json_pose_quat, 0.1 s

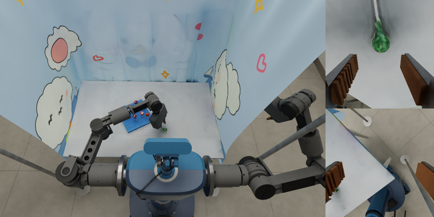R 300 -494 382, 30 1 -95, -67 -71 -22, 68. L 373 4 77, -12 -26 -96, 91 -42 0, 41. Camera -174 26 1229, 50 -2 -86, 0 -100 2
{"right": {"position": [0.300, -0.494, 0.382], "rotation": [0.063, -0.913, 0.378, -0.140], "gripper": 0.068}, "left": {"position": [0.373, 0.004, 0.077], "rotation": [0.076, 0.834, 0.534, -0.121], "gripper": 0.041}}

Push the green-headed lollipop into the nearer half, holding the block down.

{"left": {"position": [0.373, 0.003, 0.077], "rotation": [0.076, 0.833, 0.535, -0.121]}}
